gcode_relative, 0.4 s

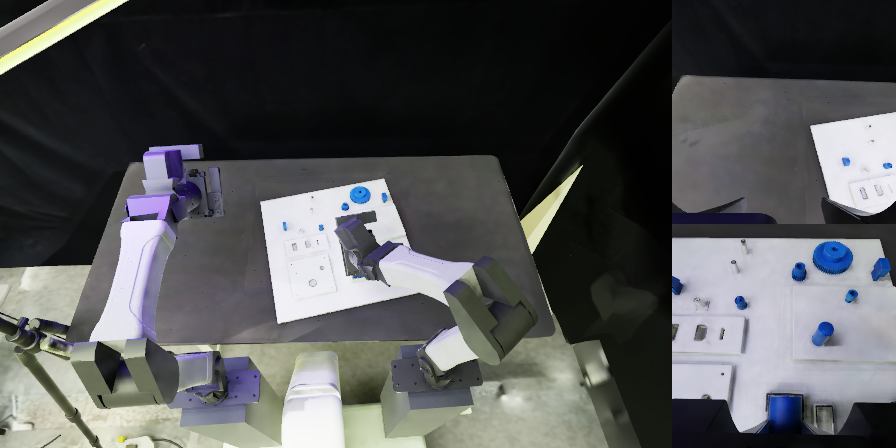R 269 -94 39, 63 11 -77, 16 -99 -1, 29. L 337 248 233, 75 -1 -66, -1 -100 0, 73. Camera -196 -26 926, 56 -2 -83, -6 -100 -2

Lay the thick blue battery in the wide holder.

T1 G91 G1 X0.6 Y0.1 Z0.2 A-0.4 B0.2 C0.0 S44.0
